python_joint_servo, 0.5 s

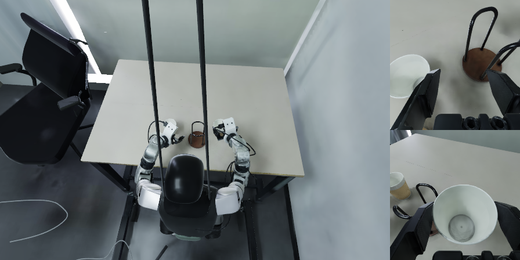R joints -47 -26 -16 -29 29 90 15, 372 -125 181, 83 39 -40, 43 -90 1, 71. L joints -40 29 -2 -23 -17 77 -28, 357 77 110, 68 -52 -52, -61 -79 -1, 59. Camera -160 -25 1029, 51 2 -86, 7 -100 1
right.servo_j([-0.816, -0.448, -0.276, -0.506, 0.500, 1.572, 0.255])
right.gripper.move(0.071)
left.servo_j([-0.696, 0.508, -0.037, -0.403, -0.302, 1.341, -0.480])
left.gripper.move(0.059)

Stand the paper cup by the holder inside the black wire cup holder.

right.servo_j([-1.090, -0.262, -0.223, -0.227, 1.551, 1.586, -1.149])
right.gripper.move(0.069)
left.servo_j([-0.868, 0.641, -0.033, -0.028, -0.273, 1.236, -0.574])
left.gripper.move(0.082)
